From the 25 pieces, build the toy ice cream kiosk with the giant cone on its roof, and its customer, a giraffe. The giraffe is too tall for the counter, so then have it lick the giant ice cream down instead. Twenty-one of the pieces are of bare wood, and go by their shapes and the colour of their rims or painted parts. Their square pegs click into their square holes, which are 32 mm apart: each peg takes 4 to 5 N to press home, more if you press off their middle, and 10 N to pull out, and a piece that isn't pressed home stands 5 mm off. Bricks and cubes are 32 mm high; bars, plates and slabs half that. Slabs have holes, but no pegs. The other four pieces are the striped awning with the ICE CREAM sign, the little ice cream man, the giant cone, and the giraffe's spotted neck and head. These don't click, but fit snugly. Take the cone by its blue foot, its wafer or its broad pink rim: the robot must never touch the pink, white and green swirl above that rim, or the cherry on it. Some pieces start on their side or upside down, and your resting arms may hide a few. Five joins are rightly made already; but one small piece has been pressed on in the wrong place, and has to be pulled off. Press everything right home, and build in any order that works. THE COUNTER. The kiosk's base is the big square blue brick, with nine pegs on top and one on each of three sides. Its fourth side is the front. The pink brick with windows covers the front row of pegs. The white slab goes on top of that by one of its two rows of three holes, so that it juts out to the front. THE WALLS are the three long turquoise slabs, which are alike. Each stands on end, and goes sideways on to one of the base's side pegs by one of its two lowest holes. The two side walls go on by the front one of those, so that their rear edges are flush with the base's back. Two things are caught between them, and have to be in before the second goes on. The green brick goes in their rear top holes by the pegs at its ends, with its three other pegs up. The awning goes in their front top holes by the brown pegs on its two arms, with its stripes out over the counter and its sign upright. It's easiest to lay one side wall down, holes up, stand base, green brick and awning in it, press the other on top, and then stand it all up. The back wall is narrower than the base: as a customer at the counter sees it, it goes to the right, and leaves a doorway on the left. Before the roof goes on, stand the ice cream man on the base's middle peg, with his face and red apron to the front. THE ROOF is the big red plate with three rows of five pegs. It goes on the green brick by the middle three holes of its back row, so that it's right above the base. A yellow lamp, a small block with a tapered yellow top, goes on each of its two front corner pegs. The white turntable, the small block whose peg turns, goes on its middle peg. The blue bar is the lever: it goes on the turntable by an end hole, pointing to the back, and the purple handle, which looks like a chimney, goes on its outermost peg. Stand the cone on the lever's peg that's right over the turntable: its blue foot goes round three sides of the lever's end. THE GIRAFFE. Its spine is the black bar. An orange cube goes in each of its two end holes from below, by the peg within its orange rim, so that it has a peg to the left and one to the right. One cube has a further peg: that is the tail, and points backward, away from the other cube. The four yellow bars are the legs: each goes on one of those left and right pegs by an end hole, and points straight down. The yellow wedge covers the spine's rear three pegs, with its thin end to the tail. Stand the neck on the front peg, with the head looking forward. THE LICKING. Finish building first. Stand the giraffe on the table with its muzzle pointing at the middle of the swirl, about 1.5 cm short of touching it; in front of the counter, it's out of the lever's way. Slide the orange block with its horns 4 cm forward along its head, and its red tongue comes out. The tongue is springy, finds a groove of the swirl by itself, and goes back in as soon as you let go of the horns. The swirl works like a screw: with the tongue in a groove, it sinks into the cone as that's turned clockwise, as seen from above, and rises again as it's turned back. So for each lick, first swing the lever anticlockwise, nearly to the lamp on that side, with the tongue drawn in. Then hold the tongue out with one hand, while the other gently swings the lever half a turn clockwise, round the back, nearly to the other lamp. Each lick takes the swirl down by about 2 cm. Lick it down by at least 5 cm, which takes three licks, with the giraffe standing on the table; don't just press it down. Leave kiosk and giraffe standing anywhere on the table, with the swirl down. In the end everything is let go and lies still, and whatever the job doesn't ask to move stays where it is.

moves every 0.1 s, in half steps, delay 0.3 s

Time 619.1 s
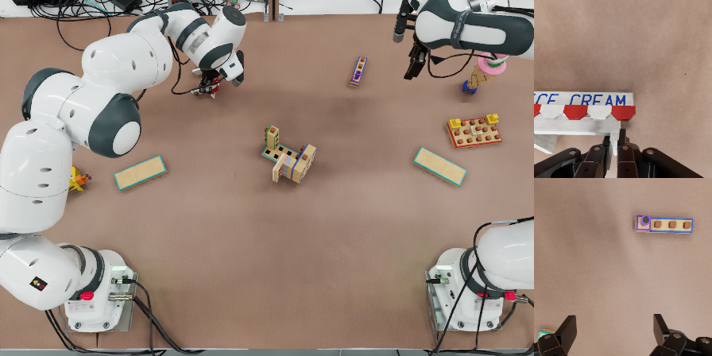C570 R599715418500600500529500596082e629603311 L433754427459591500503501400009e407639333

L525476438497502456492
L527486424495500446492
L525490416495502442492
L523490412495502442492
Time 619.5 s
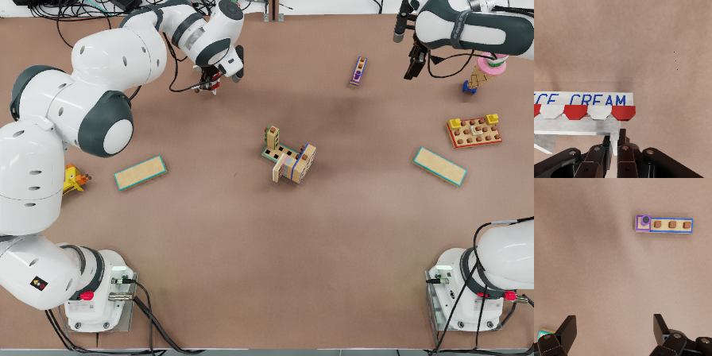C570 R599715418500600500529500596082e629603311 L436749426467594502503503400009e404632330

L525490412497502442492
L527488414497502442492
L527486416499502442492
L527486420501502444492
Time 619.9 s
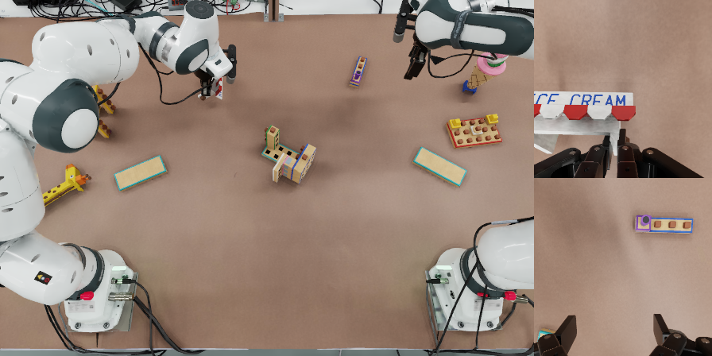C570 R599715418500600500529500596082e629603311 L441748416495600501504501400009e394621325

L525484424501500444492
L523484428503500446492
L521484432503500446492
L521484436503498446492
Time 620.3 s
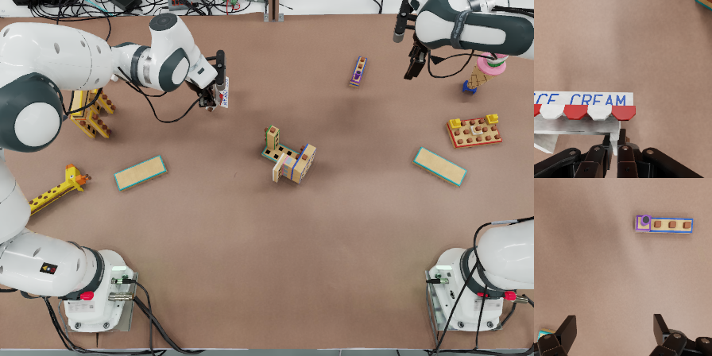C570 R599715418500600500529500596082e629603311 L447747405524597500503499400009e384614321

L519484440505498448492
L511486462505498464492
L508490472505498468492
L516494478503496468492
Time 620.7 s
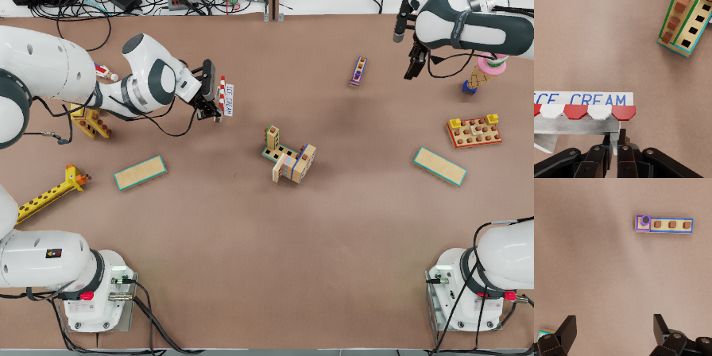C570 R599715418500600500529500596082e629603311 L452745394551586500502498400009e375611320

L518496488502496474492
L518502494502496474492
L518506498502496474492
L518510500502496478492
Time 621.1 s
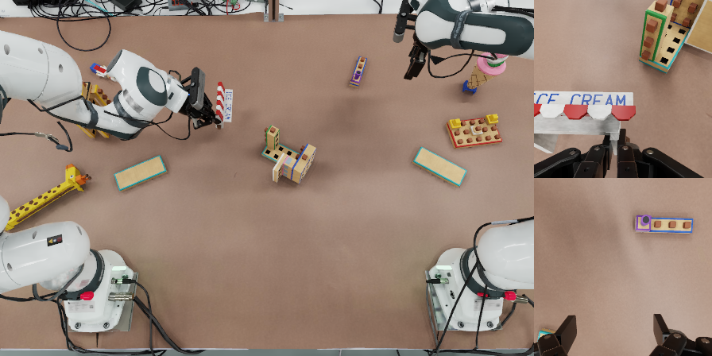C570 R599715418500600500529500596082e629603311 L452744388562579500501499400009e367611319

L518514502502494482492
L518514504500494486492
L518508506500494490492
L514508508502494492492
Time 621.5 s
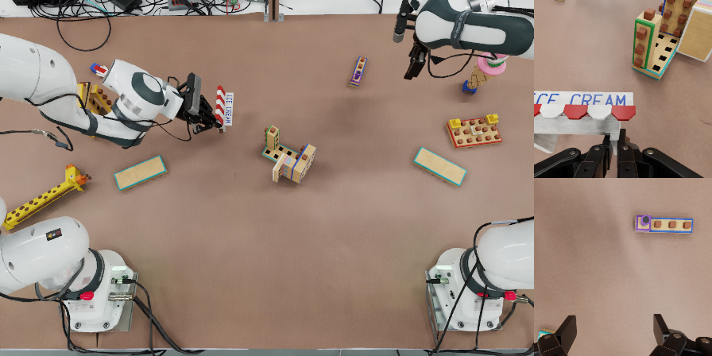C570 R599715418500600500529500596082e629603311 L453745386568574500501499400009e363613322

L512508512502494492492
L510508514502496492492
L510508512502496492492
L510506514502496492492
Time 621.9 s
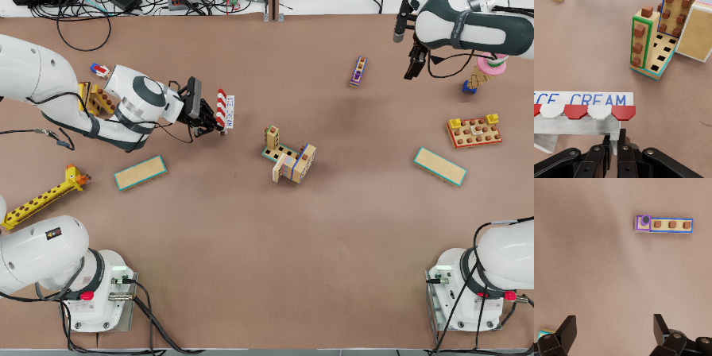C570 R599715418500600500529500596082e629603311 L454747385569573500502499400009e361615324

L508504516502494492492
L508500516502494492492
L508498518502494492492
L510498516502494492492
